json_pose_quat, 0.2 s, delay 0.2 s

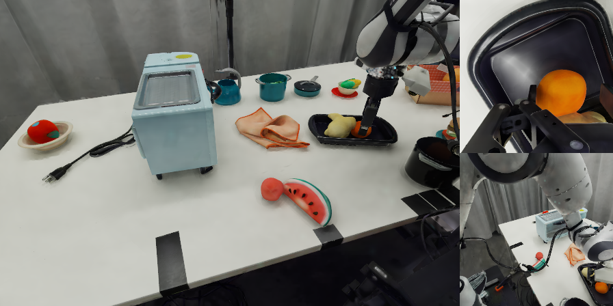R 534 -229 37, -2 1 -100, -57 82 2, 70. Camera 150 376 442, 72 -29 -63, -40 -91 -4
{"arm": {"position": [0.534, -0.229, 0.037], "rotation": [0.010, 0.299, -0.954, -0.006], "gripper": 0.070}}

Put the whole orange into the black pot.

{"arm": {"position": [0.540, -0.231, 0.024], "rotation": [-0.001, 0.299, -0.954, 0.001]}}
